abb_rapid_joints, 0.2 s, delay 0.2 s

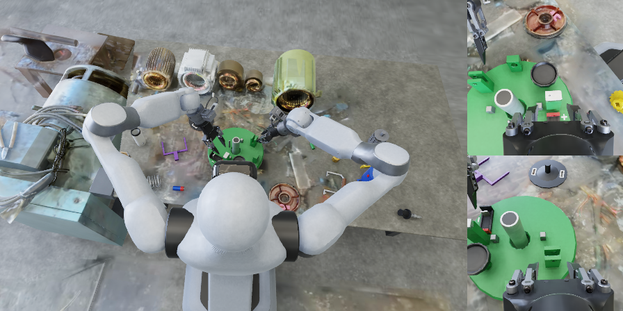R joints 29 39 -76 96 72 -41 -21, 533 -120 137, 26 43 -87, 85 -53 0, 47. L joints -45 -57 99 -83 -49 -6 59, 452 58 160, -26 -43 -87, -85 52 -1, 47. Camera -170 2 1291, 46 0 -89, 2 -100 1
T_ROB_R: MoveAbsJ [28.6,38.6,-76.4,95.8,72.1,-41.3,-21.0], vmax, fine, tool0;
T_ROB_R: g_MoveTo 47.1;
T_ROB_L: MoveAbsJ [-45.1,-56.8,99.0,-82.9,-48.6,-5.9,59.3], vmax, fine, tool0;
T_ROB_L: g_MoveTo 47.0;

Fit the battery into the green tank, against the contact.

T_ROB_R: MoveAbsJ [28.7,38.6,-76.4,95.8,72.1,-41.3,-21.0], vmax, fine, tool0;
T_ROB_R: g_MoveTo 48.3;
T_ROB_L: MoveAbsJ [-45.0,-56.9,99.1,-83.0,-48.9,-5.9,59.5], vmax, fine, tool0;
T_ROB_L: g_MoveTo 47.9;
